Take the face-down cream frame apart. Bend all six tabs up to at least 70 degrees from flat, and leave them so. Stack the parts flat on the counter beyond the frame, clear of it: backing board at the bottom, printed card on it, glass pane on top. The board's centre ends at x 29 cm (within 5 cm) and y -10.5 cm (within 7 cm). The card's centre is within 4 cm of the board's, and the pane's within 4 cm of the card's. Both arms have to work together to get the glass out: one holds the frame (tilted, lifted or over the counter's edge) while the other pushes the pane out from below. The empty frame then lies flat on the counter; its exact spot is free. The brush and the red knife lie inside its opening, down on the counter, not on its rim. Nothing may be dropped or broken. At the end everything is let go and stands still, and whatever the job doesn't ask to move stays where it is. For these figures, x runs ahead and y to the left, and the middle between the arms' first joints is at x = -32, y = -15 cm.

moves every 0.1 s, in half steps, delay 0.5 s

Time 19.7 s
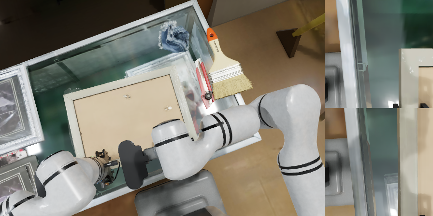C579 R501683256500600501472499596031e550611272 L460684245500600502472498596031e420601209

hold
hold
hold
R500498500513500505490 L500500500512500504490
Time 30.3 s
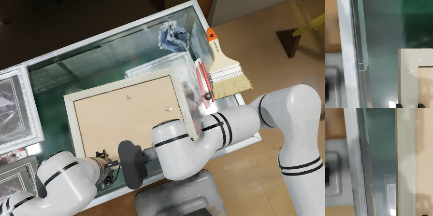C579 R500683256499600502472498596041e550610272 L460684244500600502472498596025e420599209

hold
R500500500500500500506
hold
hold
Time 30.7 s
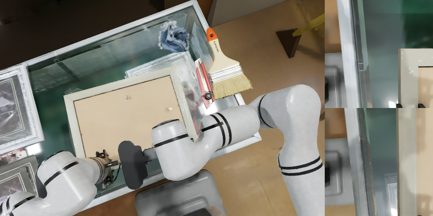C579 R501683256500600501472499596025e550610272 L460684244500600502472498596025e420599209

hold
R500498500500500500520 L500500500498500499520
R500496500500500500520 L500498500498500499520
R502476505500506500514 L496478503500504500514
R503456511500510500500 L492456503499510502500
R503464520500524500500 L485464512501522503500
R508484529500534500500 L479484518502532501500
R511496531501536498500 L476496519500534500500
R511500531501538498500 L476500517500534500500
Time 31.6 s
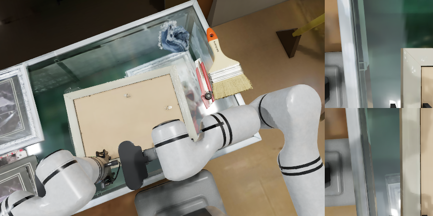C579 R501683256500600501473499596042e551610272 L461683244501600502473499596042e420599209

R511500531500538500500 L478500516500534500500
R510500532500538500500 L478500516497534501500
R510500532500538500500 L477502518497534501500
R508500531502538501500 L480502517500534500500
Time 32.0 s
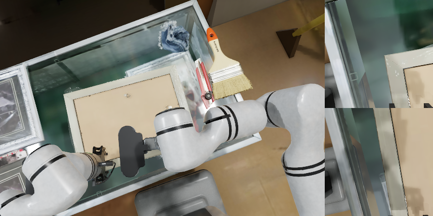C579 R502677261500600501494499600043e552607272 L457678247500600502496498600044e420598208

R510500532502538501500 L478502516500534500500
R510500532500536500500 L478500516498534499500
R510502532500536500500 L478500516498534499500
R509502530500538500500 L478502516500534500500
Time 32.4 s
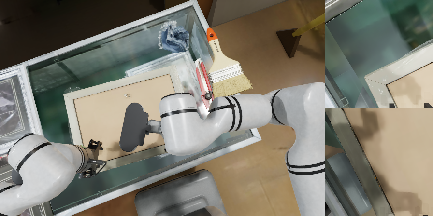C579 R504677266500600500519500598043e555607273 L453678251500600502520498598044e420600209

R509500530500538500500 L478502516500534500500
R510500532500538500500 L480502517498534499500e503518511
R510500532500538500500 L480502517498534499500e504518513
R510500532500538500500 L479504514498534499500
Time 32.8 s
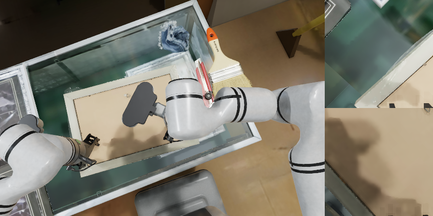C579 R506678272500600501545499589043e557606274 L449678254501600502546498589044e419601209

R510500532500538500500 L478502516500534500500
R511500531500538500500 L480500517500534500500
R508500527500534500500 L481500515499530502500
R508500524502528501500 L485500512499524502500
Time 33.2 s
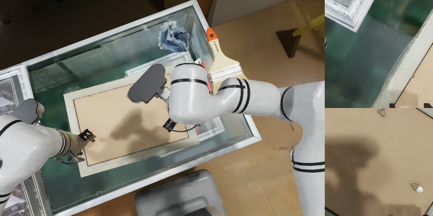C579 R508678278500600500568500573043e559606274 L444678258501600502569498572044e420604211

R507500522502522501500 L490500511498520499500
R504500513500512500500 L495500504498512499500
R503500511500512500500 L495500504500510500500
R504500513500516500500 L493500505500516500500
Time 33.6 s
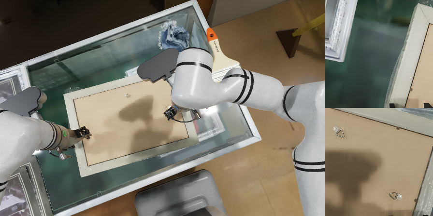C579 R510678284500600499585500552043e560606274 L439679262502600501586498552044e420605212

R505500516500518500500 L489500508500516500500
R505500516500520500500 L491498509499516502500
R503500511500512500500 L495498504499510502500
R502500505
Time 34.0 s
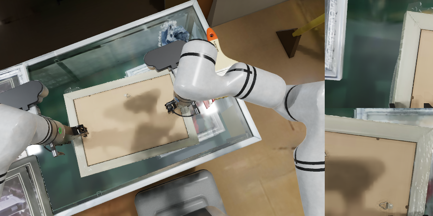C579 R511678287500600500592500540043e561606274 L437679264502600501592498540044e422606214

hold
hold
hold
hold
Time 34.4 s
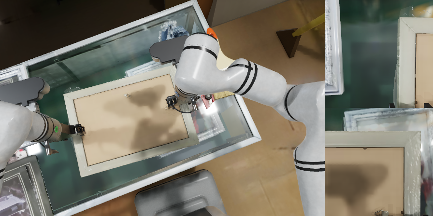C579 R511678290500600499596501529043e561606274 L435679265501600501596498529044e422606215

hold
R502508505 L502508505
R503514508 L503516508
R504516509 L503516508
R502514505 L503514508
R502514505 L501514507
R502516501 L501516503
R501516498 L500516500
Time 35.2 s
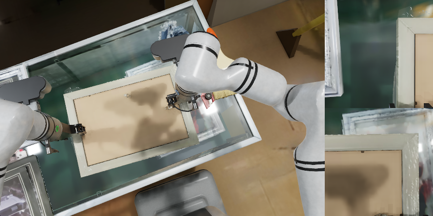C579 R512679291499600500596501528043e561607275 L435680266501600501596499528044e423606215

R499512497 L498512499
R499506497 L498506499
hold
hold
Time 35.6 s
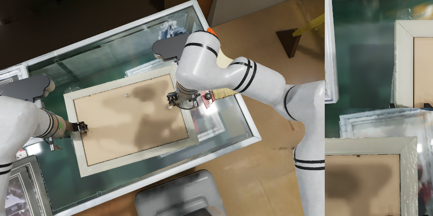C579 R512681292499600500596501527043e561608275 L436682267501600501596499528044e423608216

hold
hold
hold
hold
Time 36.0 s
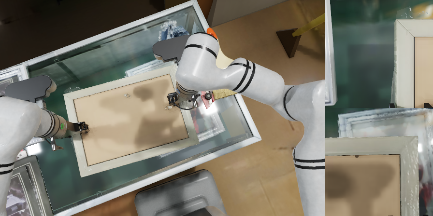C579 R512683293500600500596501527043e562609275 L436684267501600501596499528044e423608216

hold
R499500497500500500478 L498502499500500500477
R499500497500500500478 L498502499500500500477
R502500501500500500486 L498502499498500499486
R498500499500500500492 L503502499499500497492
R498500499500500500492 L503502499500500500492
R498500499500500500492 L503502499500500500492
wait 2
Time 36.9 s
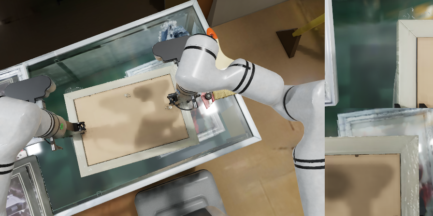C579 R512683292500600500596500527030e562609275 L435684267501600501596499528030e423608216

hold
hold
hold
hold
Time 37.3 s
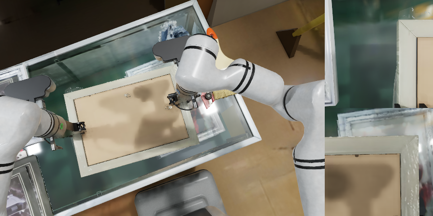C579 R512683292500600500596500527030e563609275 L435684267501600501596499528030e423609216

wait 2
R498498499497500510490 L503500499503500490490
R498496499495500518490 L503500499506500480490
R500496500493500521490 L503498499506500476490
R500496500493500521490 L503498499505498478490
R500496500495500513490 L503498499503498486490
hold
R494496499 L504498500501500498495
R494496499 L506498501
R494496499 L506498501
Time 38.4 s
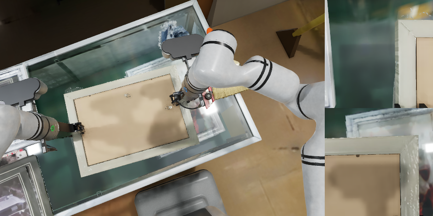C579 R512683292489599497596511527030e569611276 L435684267512599504595487527030e420610213

R494496499 L506498501
R494496499499500502507 L506498501501500498507
R494496499 L506498501
R494496499 L506498501
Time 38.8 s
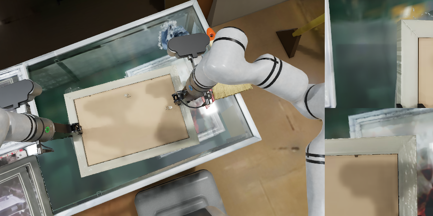C579 R513683292486599496595515527025e573612277 L435684267515599504595484528025e419611212

R494496499 L506498501
R494496499 L505498503
R494496499501500503518 L505498503501500498518
R494496499501500503518 L504498500501500498518
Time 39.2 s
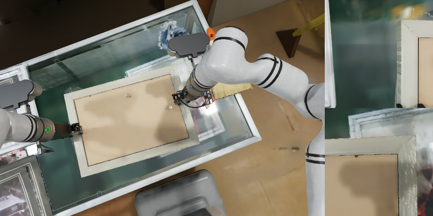C579 R513683292486599495595515527025e573612277 L435684267515599505595484528025e419611212

R498496499500498500512 L502498501500500500511
R505498503 L496498500
R505502503503500490500 L496500500497500510500
R506504501506502480500 L496502500495500518500
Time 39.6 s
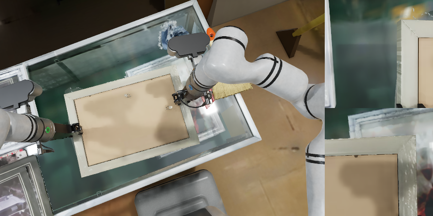C579 R513683292486599495595515527027e573612277 L435684267516599505595484528027e419611212

R504504502507500479500 L500504500493502521500
R502504501507498479500 L499504502493502521500
R505504503505500487500 L501500503497502514500
R504500502503500495500
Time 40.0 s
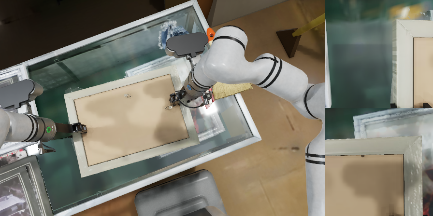C579 R512682292485599495595515527041e571611276 L436683267516599505595484528041e419610212

R507500504
R507502504 L496502498
R507502504 L496502498
R507502504
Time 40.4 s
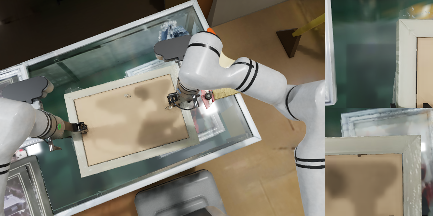C579 R511683292498600499596502528041e563609275 L436684267503600501596497529041e423609216

R507500504
R507500504
R507500504
R505500503
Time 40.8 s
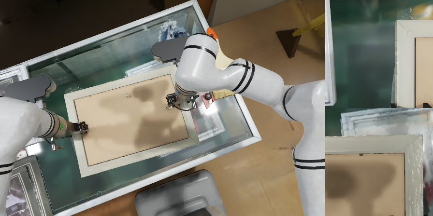C579 R511683292499600499596501528041e561609275 L436684268502600501596498528041e423608216

R505500503
R505500503
R505500503
R505500503
R505500503
R504500502
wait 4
R502502501500500500480 L496502498500500500480
R502502501500500500480 L498502499500500500480
R499500502500500500487 L496502498498500499487
R496500500499500502492 L500502500498500499492
R496500498499500502492 L500502500500500500492
R496500498499500502493 L501502498500500500492
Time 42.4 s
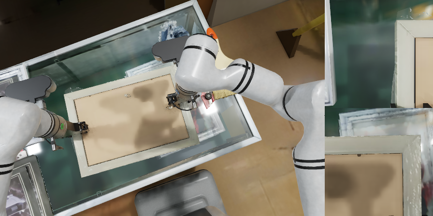C579 R512683292500600500596500528038e561609275 L436684268502600501596498528038e423608216

R494500499
R496500500
R496500498
R496500498
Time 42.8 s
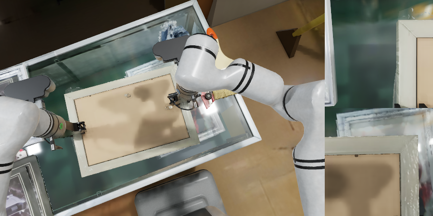C579 R513683292500600500596500527030e561609275 L436684268502600501596498528030e423609216

R496500500
R496500500
R495500497
R495500497
R496500500
R496500500
R495500497
R495500497
R496500500
R496500500
R495500497
R495500497
R496500500
R496500500
R495500497
R495500497
R496500500
R496500500
R495500497
R495500497
R496500500
R496498500497500514490 L500500500502500488490
R495496497493500526490 L500498500507500474490
R496496498491500531490 L498498499509498469490
R496496500490500533490 L499498497509498469490
R496498500493500521490 L499498497505498482490
R496498500498500508490 L499500497501498494490
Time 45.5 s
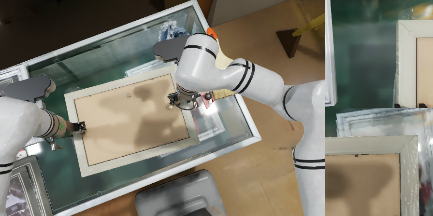C579 R513683292499600500596501527030e563609275 L436684268503600501596497528030e423609216

R494498499499500502504
R492498498
R492498498 L501500498498500499504
R494498499
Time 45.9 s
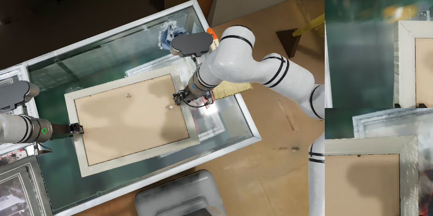C579 R513683293481598494594520527028e576612277 L436683268521597507594478526029e418611211

R494498499
R492498498
R494498499
R494498499
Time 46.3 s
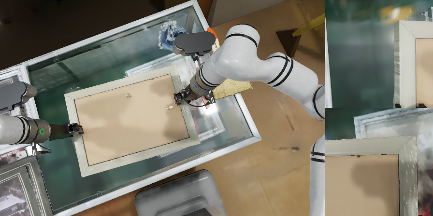C579 R513683293480598494594521526028e577613277 L435683267523597507593476527028e417612210

R494498499
R495498497
R495498497
R494498499
R492498498
R495498497
R495498497
R494498499
R494498499
R495498497
R495498497
R494498499
R494498499
R495498497
R495498497
R494498499501500503515 L503500499500500500515
R494496499501500503515 L503498499500500500515
R495496497499498502511 L500498500500500500511
L496498500
R500500500503500490500 L496500500497500514500
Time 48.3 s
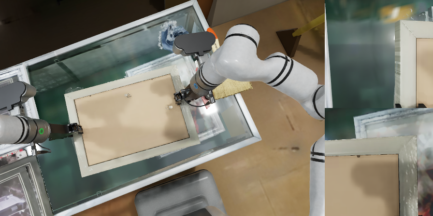C579 R513683293480598494594521526027e577613277 L435683267523597507593476527027e417612210

R500502500508500477500 L494504499493500526500
R496504498509498471500 L499502502491504529500
R495502497509498471500 L497502501491502529500
R496502495504498484500 L501500503497502519500
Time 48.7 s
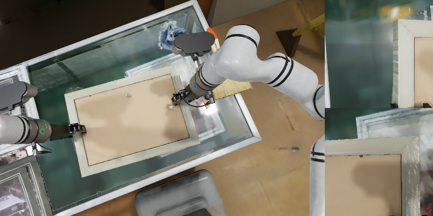C579 R513682292479598494594522527041e576613276 L436683267524597507593476527041e418611211

R495500497 L501502503499502506500
hold
hold
hold
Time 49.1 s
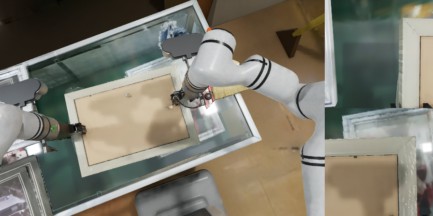C579 R513683293495600498596505527041e567610276 L435684267507600501596493529041e421609214

hold
hold
hold
R501500498500500500479 L497502501500500500479
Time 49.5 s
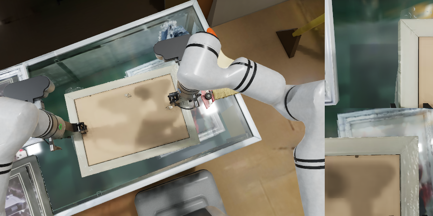C579 R513683293499600499596501528041e562609275 L435684267502600500596498528041e423608216

R501500498500500500479 L497502501500500500479
R500500500500500500487 L494502499499500502486
R498500499500500500494 L494502499499500502492
R496500498500500500495 L496502500501500503492
L496502500501500503492
L496500500
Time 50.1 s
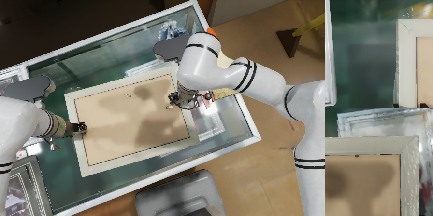C579 R513683293500600500596500528030e562609275 L436684267502600500596498528031e423608216

R496500498501500503506 L494502499
L494502499
L496500500
L496502500
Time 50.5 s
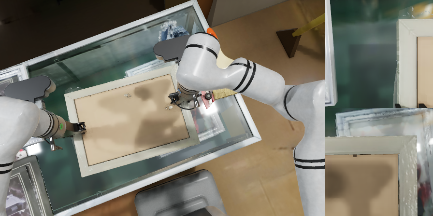C579 R513683293501600500596499528025e562609275 L436684267502600501596498528028e423608216

L496502500
L496500500
L496502500
L496502500
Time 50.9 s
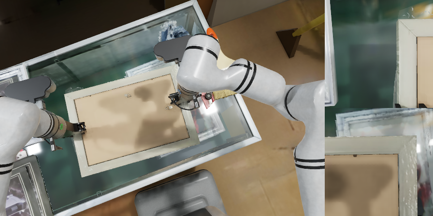C579 R513683293500600500596499528025e562609275 L436684267502600501596498527028e423609216

L496500500
L496502500
L496502500
L496502500
L496502500
L496500500
L496500500504498488490
L496498500507498474490
L494498499508498468490
L496496500509496469490
L498498499505496482500
L498498499501498494500
hold
L500498500500500500506
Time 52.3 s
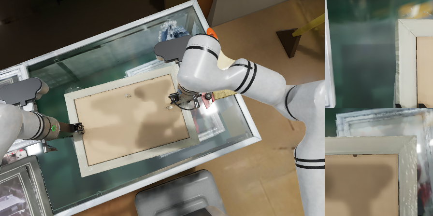C579 R513683293500600500596500528025e562609275 L435684267513599503596487526026e420610213

hold
L502498501500498500518
L502496501500498500518
L500496500500500500512
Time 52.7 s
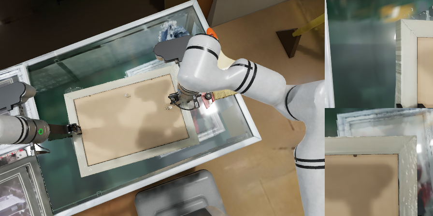C579 R513683293500600500596500528025e563609275 L435683267523597506593476527025e417612210

L499496502
L499498502498500512500
L500502500494500524500
L504502502493504530500
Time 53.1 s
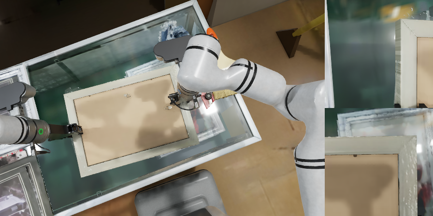C579 R513683292500600500596500528025e563609275 L435683267523597506593476527035e417612210

L503502504493504530500
L503500504495504518500
L503502504
hold
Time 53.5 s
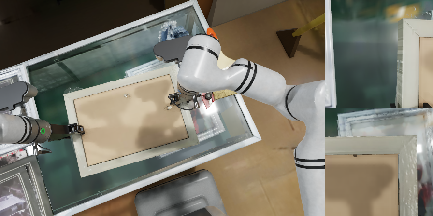C579 R513683292499600500596500528025e563609275 L435684267517598505594482529041e418611211

hold
hold
L500502500500500500478
L500502500500500500478
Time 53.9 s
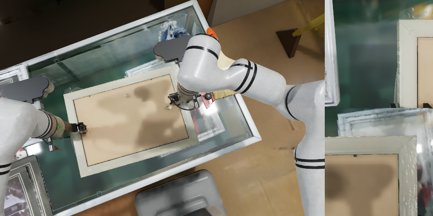C579 R513683292499600500596500528025e563609275 L435684267502600501596498527041e423608216

L496502498499498502487
L502498501
hold
hold
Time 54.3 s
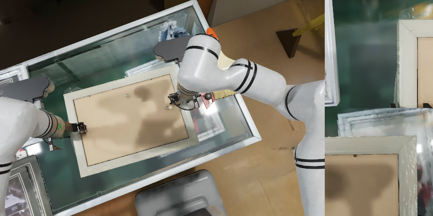C579 R513683292499600500596500528025e563609275 L435684267502600501596498527038e423608216

L502500501501500498506
L502500501
L502498501
L502498501
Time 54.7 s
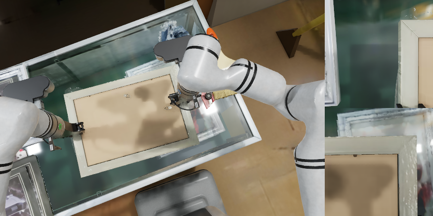C579 R513683292500600500596500528025e563609275 L435684267501600500596499528024e423608216

R500500500500500500490 L502500501500500500490
L502500501
L502498501
L503498499
L503500499
R501486498 L503484495
R501474498 L503470490
